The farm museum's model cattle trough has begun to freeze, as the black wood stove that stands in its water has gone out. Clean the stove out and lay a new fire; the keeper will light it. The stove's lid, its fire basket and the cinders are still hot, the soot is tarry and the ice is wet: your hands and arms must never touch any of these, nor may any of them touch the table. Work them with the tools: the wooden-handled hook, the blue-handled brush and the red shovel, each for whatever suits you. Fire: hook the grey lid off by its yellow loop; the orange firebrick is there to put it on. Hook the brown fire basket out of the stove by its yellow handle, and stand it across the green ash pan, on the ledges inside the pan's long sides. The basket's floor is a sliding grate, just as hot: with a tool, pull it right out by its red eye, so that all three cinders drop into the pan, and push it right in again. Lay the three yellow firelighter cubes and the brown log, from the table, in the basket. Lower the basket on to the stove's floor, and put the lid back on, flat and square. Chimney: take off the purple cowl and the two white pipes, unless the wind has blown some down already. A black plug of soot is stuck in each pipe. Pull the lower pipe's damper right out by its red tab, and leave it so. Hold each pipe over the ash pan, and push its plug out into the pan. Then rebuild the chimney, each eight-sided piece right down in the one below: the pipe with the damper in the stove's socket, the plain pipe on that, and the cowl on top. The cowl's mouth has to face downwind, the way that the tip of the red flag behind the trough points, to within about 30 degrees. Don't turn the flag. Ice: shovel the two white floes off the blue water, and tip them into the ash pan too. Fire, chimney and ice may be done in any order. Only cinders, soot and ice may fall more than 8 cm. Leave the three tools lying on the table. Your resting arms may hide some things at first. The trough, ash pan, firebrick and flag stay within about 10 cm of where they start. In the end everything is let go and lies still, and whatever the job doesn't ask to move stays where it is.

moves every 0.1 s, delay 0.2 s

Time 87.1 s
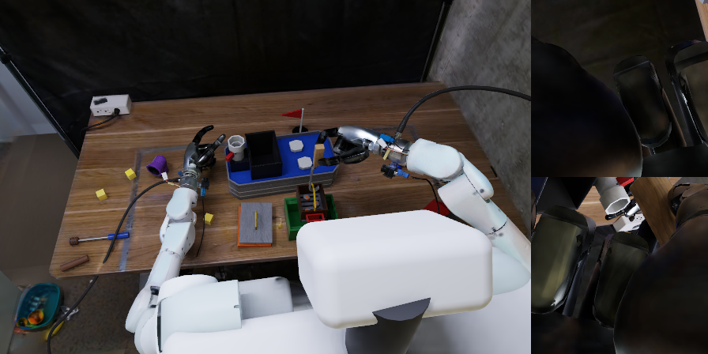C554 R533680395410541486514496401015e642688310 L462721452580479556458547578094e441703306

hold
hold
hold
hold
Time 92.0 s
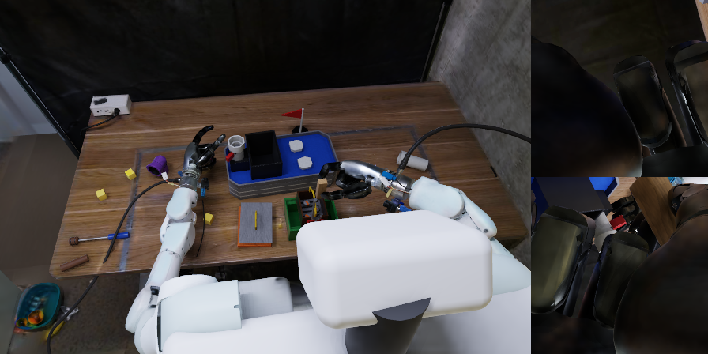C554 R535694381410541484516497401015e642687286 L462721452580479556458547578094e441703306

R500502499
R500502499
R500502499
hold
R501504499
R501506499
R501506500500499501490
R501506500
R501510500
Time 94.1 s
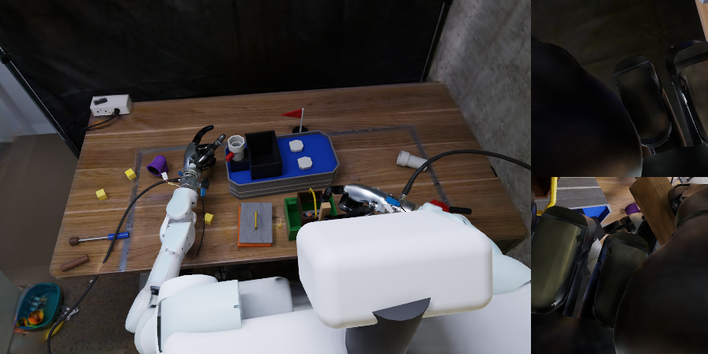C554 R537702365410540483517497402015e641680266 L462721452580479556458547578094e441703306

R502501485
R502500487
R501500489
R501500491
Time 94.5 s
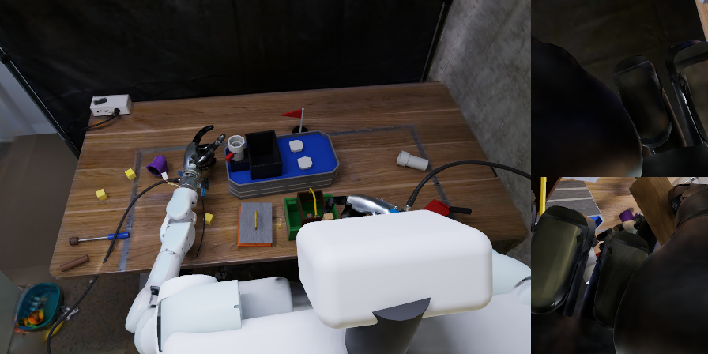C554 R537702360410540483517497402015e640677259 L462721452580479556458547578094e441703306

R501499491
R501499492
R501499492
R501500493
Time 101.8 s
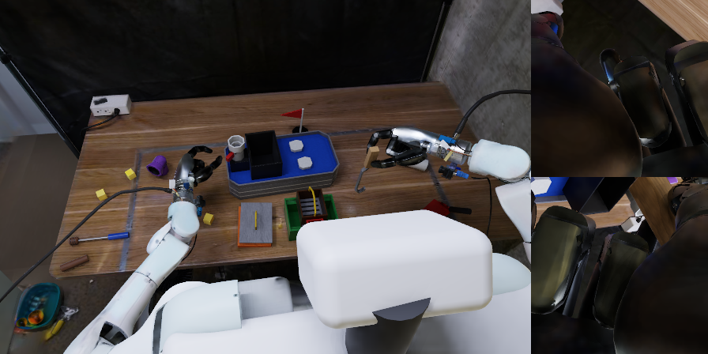C554 R565679395410540482518496402015e645685292 L461719429567535565427517566034e421690282

R508497506 L509503497499500504500
R507497505 L508502497499500504500
R507498505 L506502498499499504500
R506498505 L506502498500500503500
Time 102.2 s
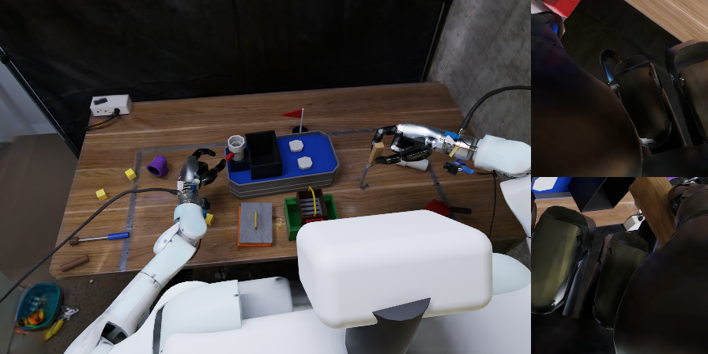C554 R568678397410540482518496402015e646684294 L464721428564541565425513565034e421690282

R506498505 L507501498500500503500
R504499502 L505501499
L503499500
hold
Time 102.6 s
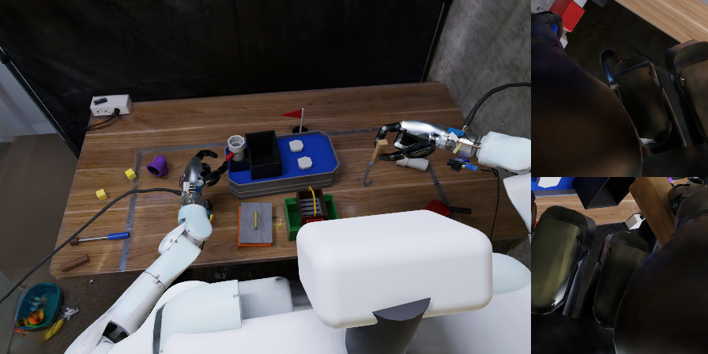C554 R570677398410540482518497402015e646684295 L466722427561544566424511564034e421690283

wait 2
L504501504
L507503507
L507505507
L505505505
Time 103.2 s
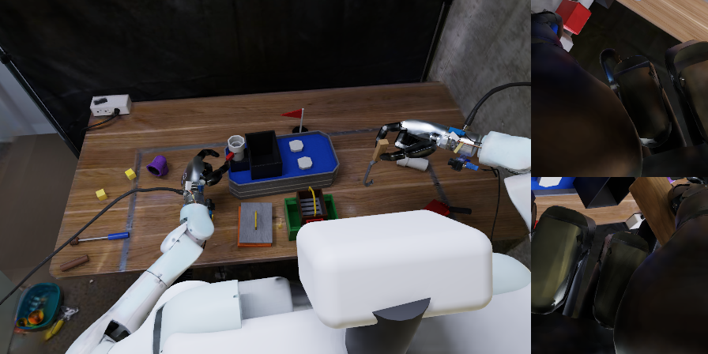C554 R571677398410540482518497402015e646684296 L468722429562544566424510564034e422692284

L505504505
L504504505
L504504505
L504505505
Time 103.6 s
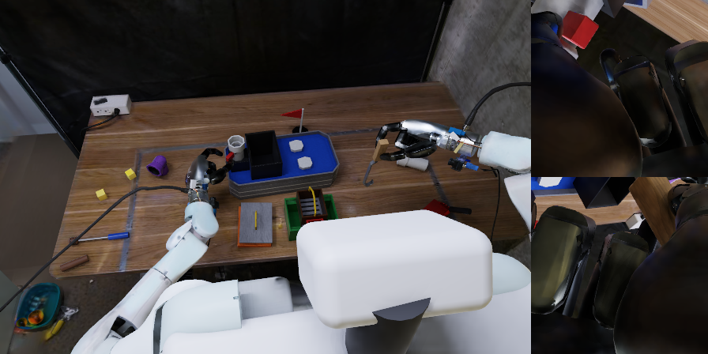C554 R571677398410540482518497402015e646684296 L469723431562544566424510564034e424693286

L503503503500500500466
L501502501500500500466
L500501500500500500493
L501501500500500500493
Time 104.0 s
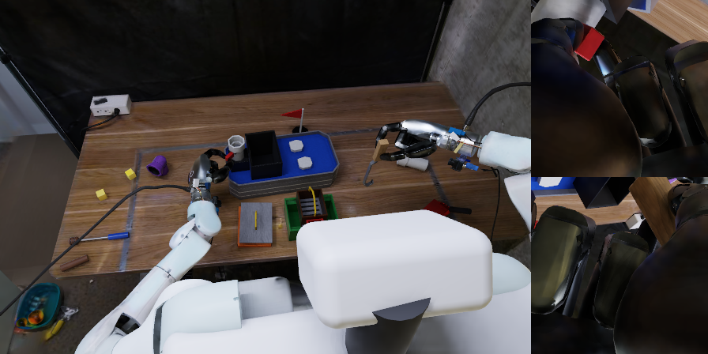C554 R571677398410540482518497402015e646684295 L470724432561544566424510564010e425694287

L501501500500500500493
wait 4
L497501495
L494501491
L492501489
L493501489
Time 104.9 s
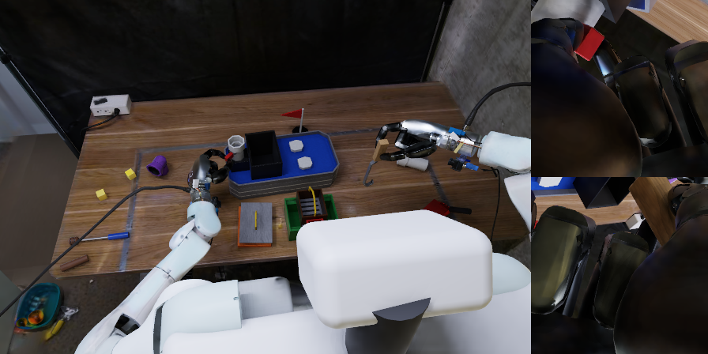C554 R571677398410540482518497402015e646684295 L469724430561543566424510564010e424694286

L495501492
L496501493
L496501493
L496501493
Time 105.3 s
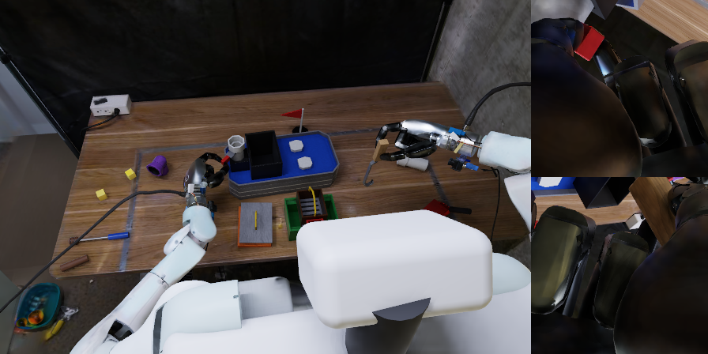C554 R571677398410540482518497402015e646684295 L467724427561543566424510564010e423692283

L496501493
L496501492
L498501494
L500501497
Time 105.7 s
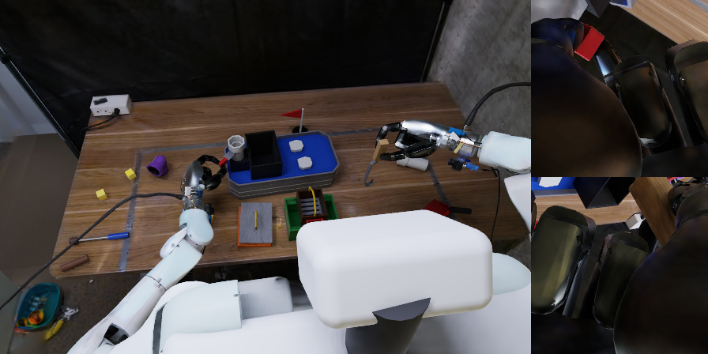C554 R571677398410540482518497402015e646684295 L465724425561543566424510564010e422691281

L500501498
L500501498
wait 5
L500501499499500500527
L500501499499500500527
L500500499499500500517
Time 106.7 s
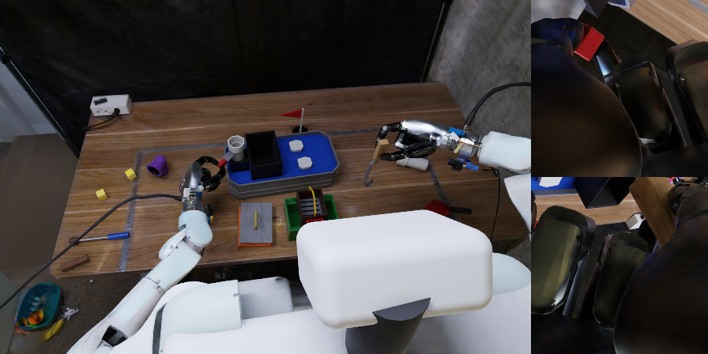C554 R571677398410540482518497402015e646684295 L465724425561543566424510564014e421690280

hold
hold
hold
hold
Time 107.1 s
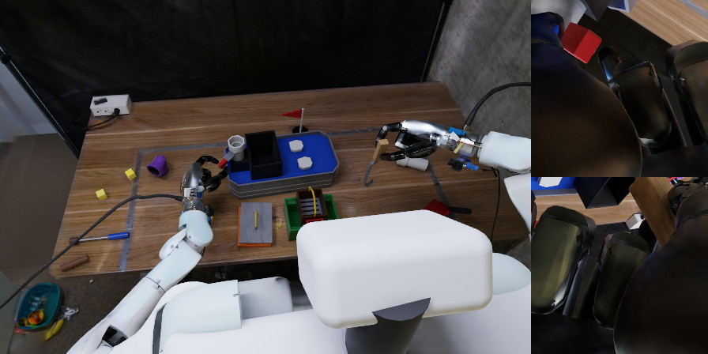C554 R571677398410540482518497402015e646684295 L465724424562544565424511564031e419688279

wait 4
L492495492
L485490484
L483492480500505505500
L486497479499511509500
L488504480498513511529
L488509482498513511529
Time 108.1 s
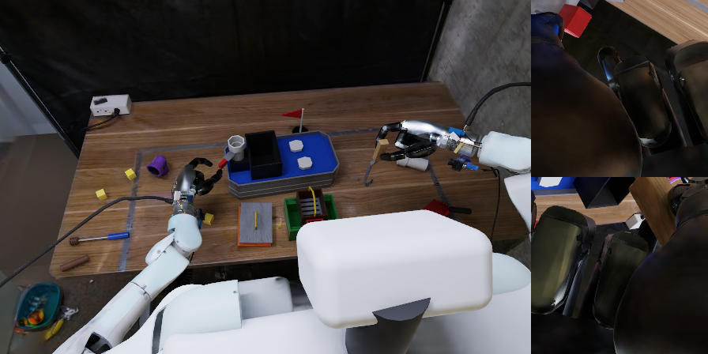C554 R571677398410540482518497402015e646684295 L461721417564548560429507570031e414680276

L488513483497514511514
L488514484497514512500
L488514486498514512500e496488497
L489515486498514511500e500498495
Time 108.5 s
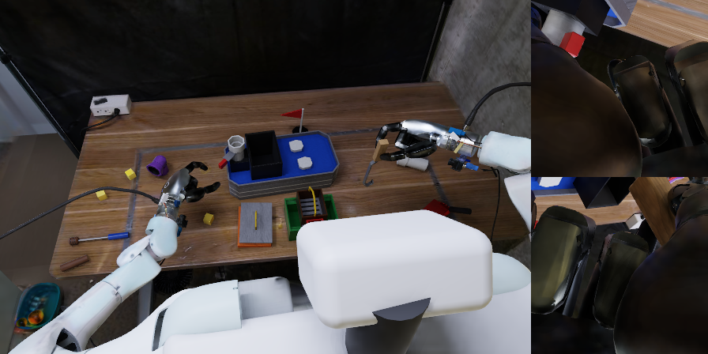C554 R571677398410540482518497402015e646684295 L457726409566562542447499585059e408667275

L487515488498513510500
L488514489498513511500
L489515489498513512500e500502503
L491515489498514511500e503509502
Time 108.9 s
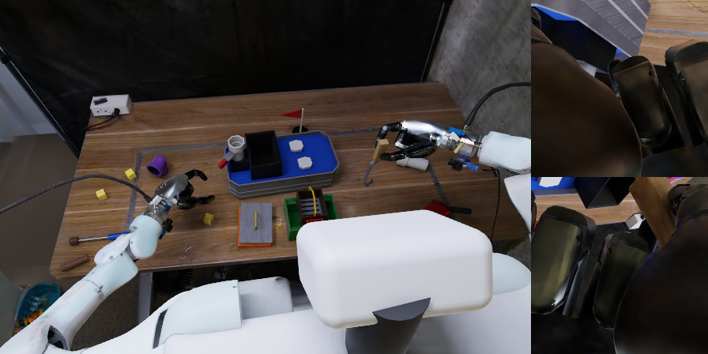C554 R571677398410540482518497402015e646684295 L454731404564572528464495593059e407665275

L491513492498513510500
L491512494498513511500
L493515492498514511500e502510511
L493516492498514510500e505516510
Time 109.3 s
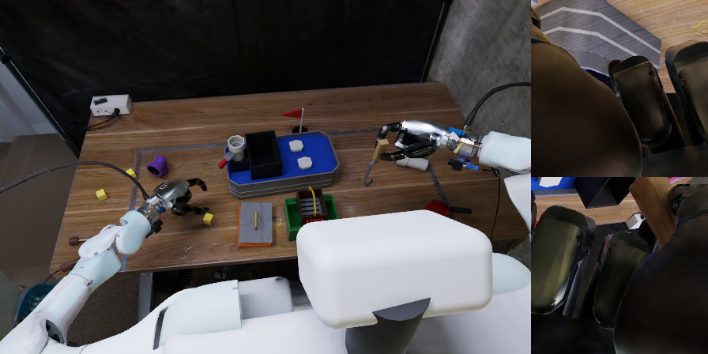C554 R571677398410540482518497402015e646684295 L452738399555583512486495599060e406666278

L494512495499512508500
L495508498500510508500
L497508498499509507500
L498505499499505503500e504510505
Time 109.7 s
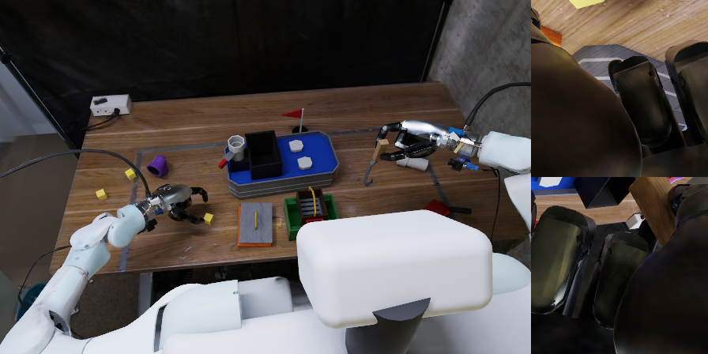C554 R571677398410540482518497402015e646684295 L450745395543590499507497600060e407669283

L498504500500503502500e505512503
L499504500500504503500
L499504500500505504500
L499505499500505504500
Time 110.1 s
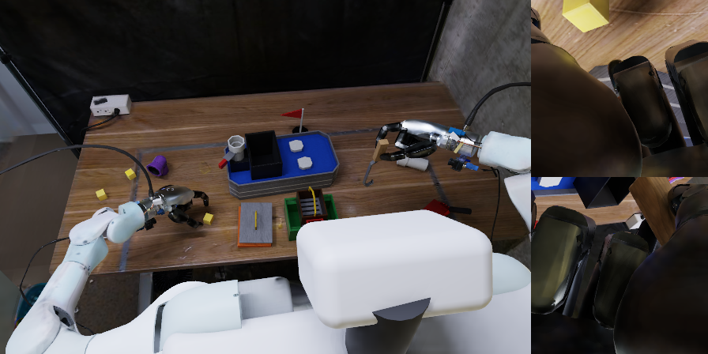C554 R571677398410540482518497402015e646684295 L449747393538592495514499599060e408671286

L500507498499505503500
L500505498499504502500
hold
Le503506500
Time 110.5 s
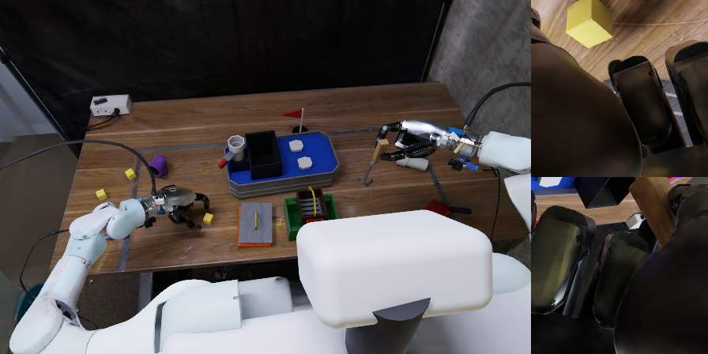C554 R571677398410540482518497402015e646684295 L449749393534594492520501598060e408671288

Le503506499
hold
hold
hold
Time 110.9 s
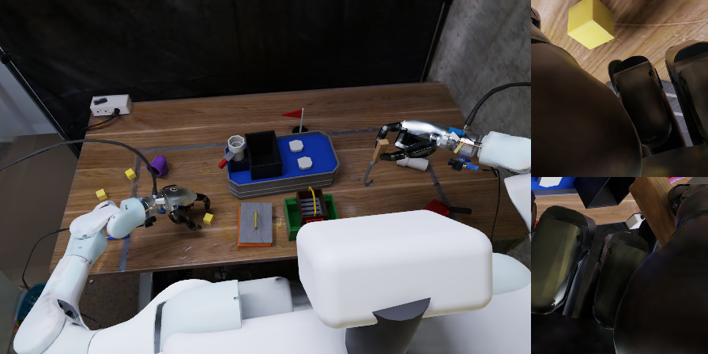C554 R571677398410540482518497402015e646684295 L449749393533594492520501598060e409673289

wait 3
L503506506501505500487
L506511510501509500487
L507508514500508499495
L504504515501506500500
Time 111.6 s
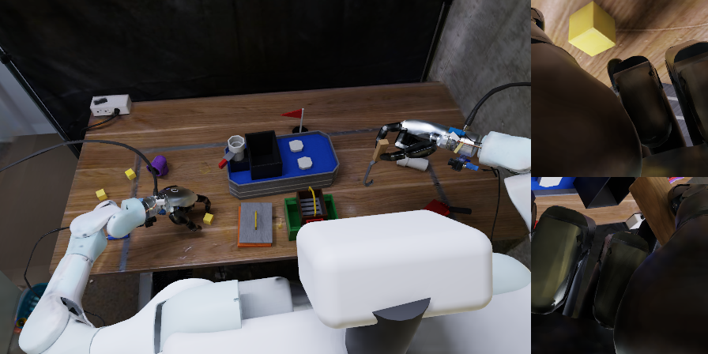C554 R571677398410540482518497402015e646684295 L450752393533594490527501596049e410675292

L502504510501503500500
L503504505
L503506502
L504506501500501500500
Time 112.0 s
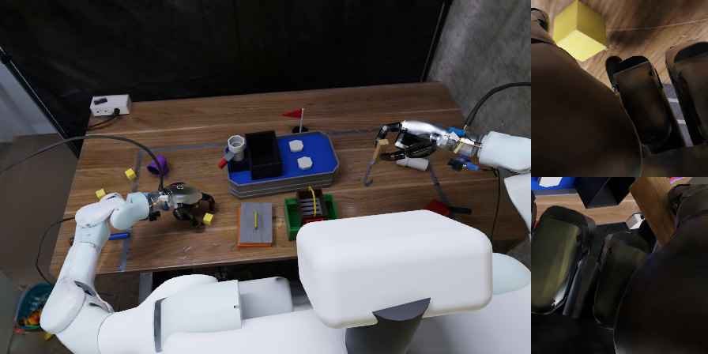C554 R571677398410540482518497402015e646684295 L452755397532594489532500595049e413679300

L503506500
L503505501
L502502501500500500460
L501500501500500500460
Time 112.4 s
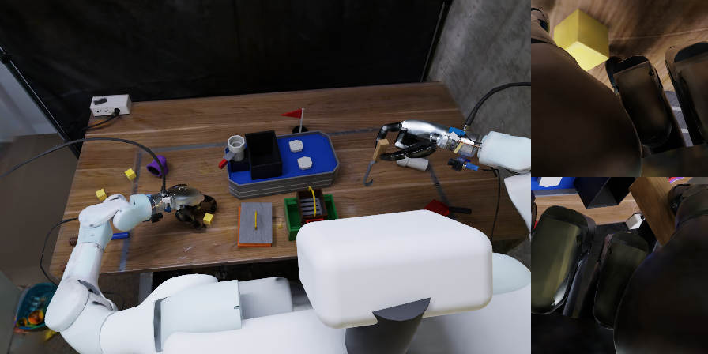C554 R571677398410540482518497402015e646684295 L453758396532594488533501594036e414680301

L500499501501500500481
L500499501501500500482
L500499501500500500482
L500499501500500500482
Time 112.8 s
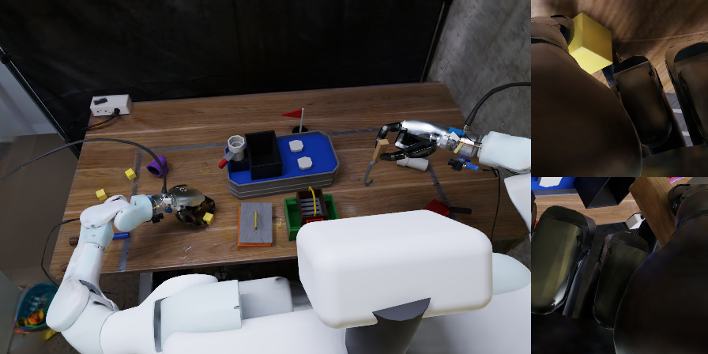C554 R571677398410540482518497402015e646684295 L453758396532594489533500594021e414680301

hold
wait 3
L514484502500498500490
L527470504500495500490
L538462502501493500490
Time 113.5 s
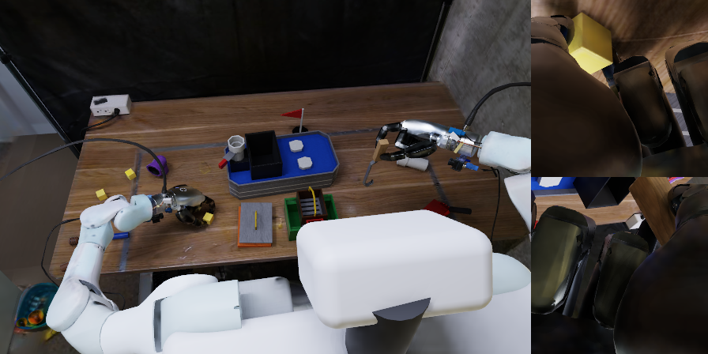C554 R571677398410540482518497402015e646684295 L456753398533594489530501595021e413679297

L543463499500492500490
L547465497500492500490
L548467498500492500490
L543472498500494500490
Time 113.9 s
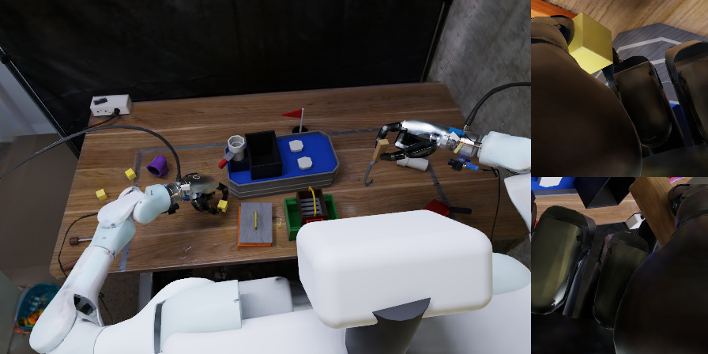C554 R571677398410540482518497402015e646684295 L470740400533594493518501598021e412678290

L538476499501496499490
L534480500501495499490
L535482500500494499490
L538483499500495499490
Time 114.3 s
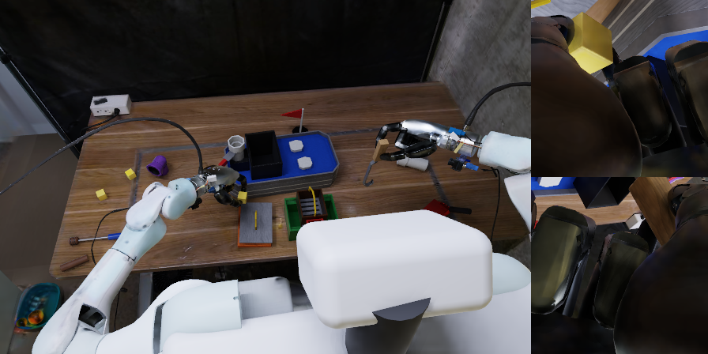C554 R571677398410540482518497402015e646684295 L484731401534594497509500600021e414681288

L538483500501495499490
L539484500501495499490
L540484499500496499490
L541485499500496499490
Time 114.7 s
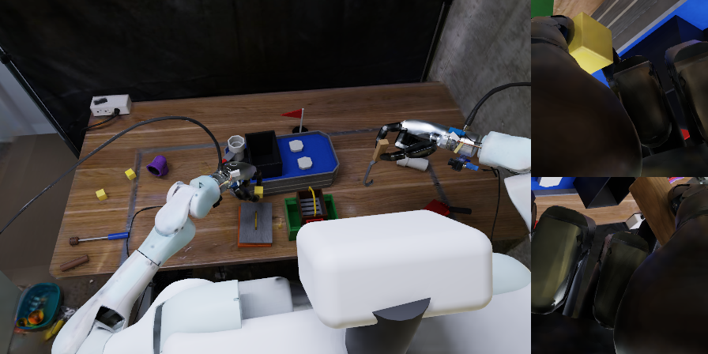C554 R571677398410540482518497402015e646684295 L497726401533594500499500600021e420688291

L540486500500496499490
L542488498500496498490
L541489498500496498490
L529493496
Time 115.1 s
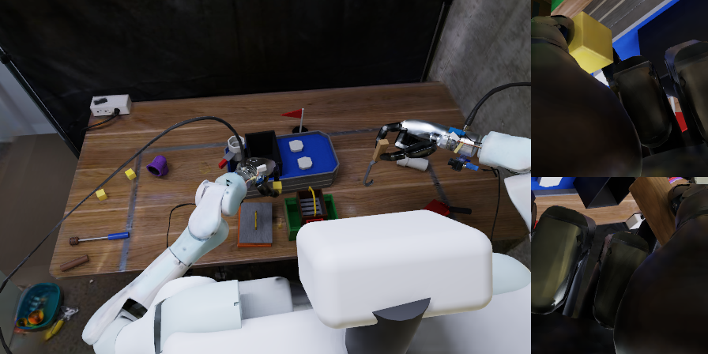C554 R571677398410540482518497402015e646684295 L513720402533594504489500599021e429696299

L524501497
L519506501500499500490
L517507499
L512510498
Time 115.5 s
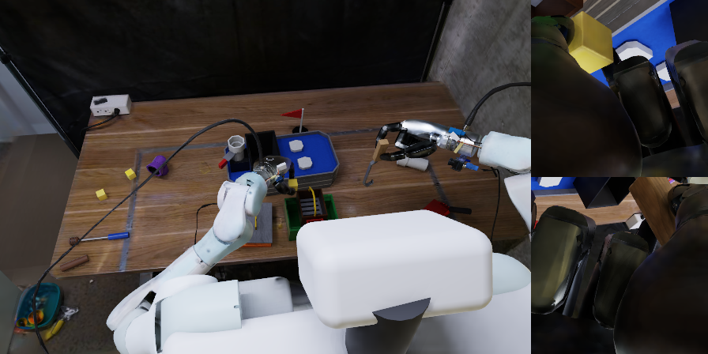C554 R571677398410540482518497402015e646684295 L521720402534594505488500599021e435700303

L507511500
L506512500
L505509499
L504508499
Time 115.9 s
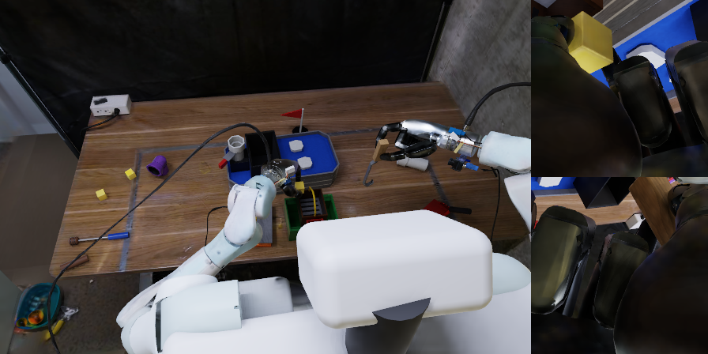C554 R571677398410540482518497402015e646684295 L524724402535594504488500599021e438702304

L504507500
L504508499
L504508499
L503507499
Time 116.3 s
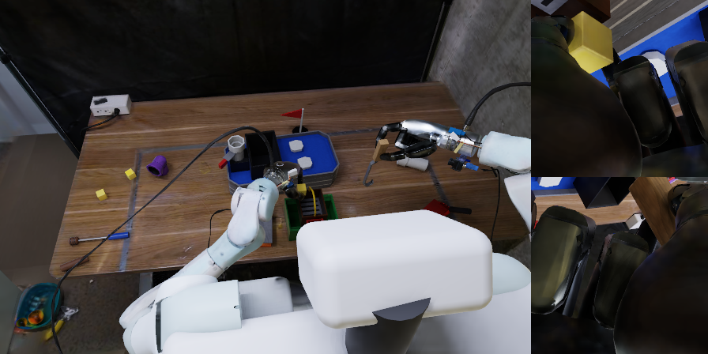C554 R571677398410540482518497402015e646684295 L526727402535594504488500599021e439702303

L502504500
hold
hold
hold
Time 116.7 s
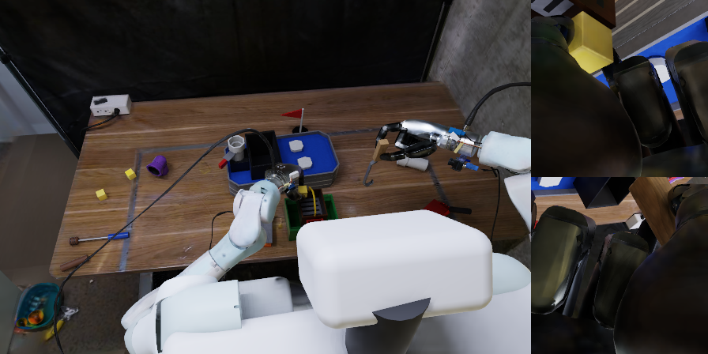C554 R571677398410540482518497402015e646684295 L527728402535594504488500599021e440703303

hold
L500500499500500500516
L500500499500500500516
L500500500500500500512
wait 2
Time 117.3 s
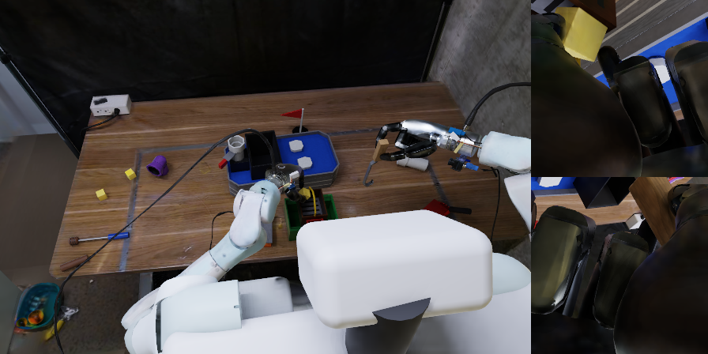C554 R571677398410540482518497402015e646684295 L527728402534594504488500599030e440703303

hold
hold
hold
hold
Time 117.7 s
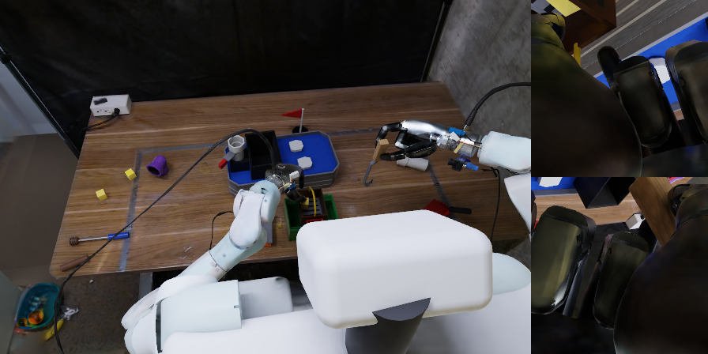C554 R571677398410540482518497402015e646684295 L526728402535594503488501599030e439702303

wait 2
L492490498
L484480497
L475477499
L470481498
L465490498
L462496497
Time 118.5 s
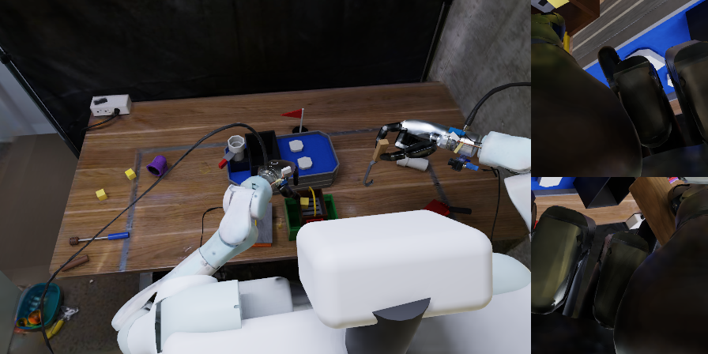C554 R571677398410540482518497402015e646684295 L519721401535594503489501599030e434699301

L459499498501499501530
L459500499501499501530
L459501501501498502514
L459502501
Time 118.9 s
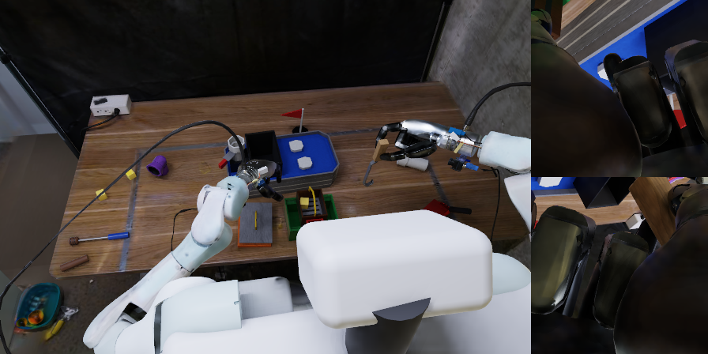C554 R571677398410540482518497402015e646684295 L503720399535594504489500599058e424693292

L459503501500497501500
L458504502500496501500
L459504503500494501500
L460505503500493501500
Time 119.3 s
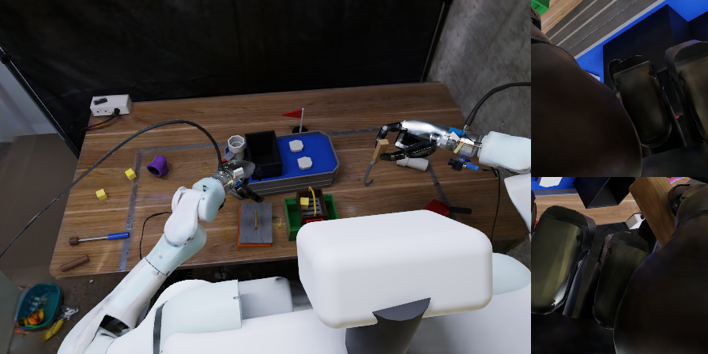C554 R571677398410540482518497402015e646684295 L491721400535594505487500599059e419688285

L461505503499493501500e492488485
L461506503499493501500e493488486
L460505504500494501500
L462506504500494500500
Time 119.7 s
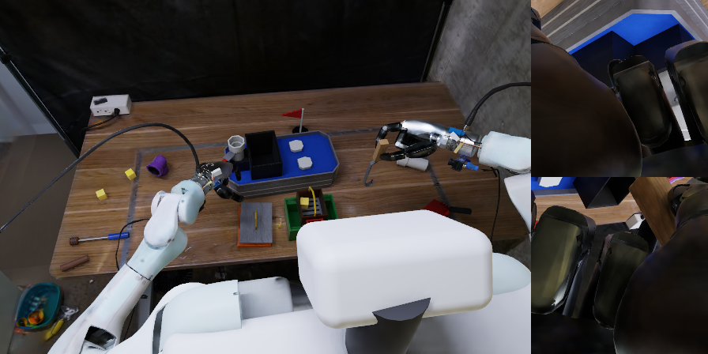C554 R571677398410540482518497402015e646684295 L474722401534594508477500597059e416683278

L460507505500494501500
L462507505500494500500
L462506506499493500500
L462506506499493500500
